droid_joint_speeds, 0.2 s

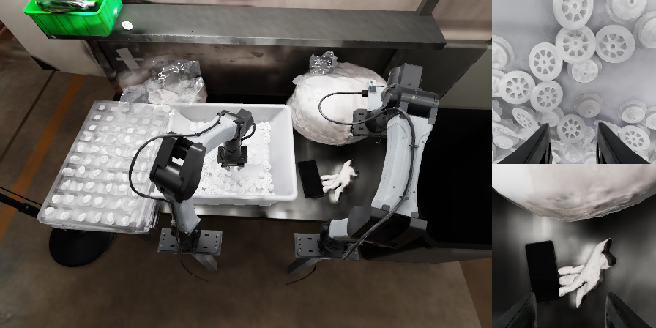R joints -14 78 98 -85 -6 -12, 275 -280 306, 44 0 -90, -1 -100 -1, 46. L joints -26 100 69 -63 2 -29, 257 95 69, -9 -1 -100, 5 -100 0, 33. Camera -178 38 901, 48 1 -88, 4 -100 0

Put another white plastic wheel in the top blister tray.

[0.00, 0.00, 0.00, 0.00, 0.00, 0.00, 0.53, -0.04, 0.04, -0.04, 0.08, 0.00, -0.04, 0.66]
